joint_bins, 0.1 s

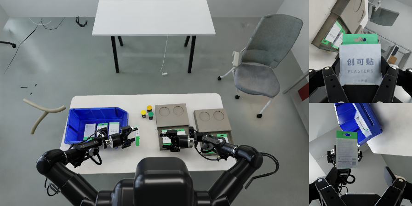R joints 77 -46 -23 92 2 39 16, 326 -49 240, 12 95 -30, -51 -20 -83, 87. L joints -76 51 28 -97 -11 -27 -20, 372 99 234, 40 -86 -33, 52 -8 85, 72. Camera 1 8 1275, 49 -2 -87, -1 -100 1

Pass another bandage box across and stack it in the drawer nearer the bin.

127 130 129 129 128 126 130 254 130 126 127 128 128 128 126 199
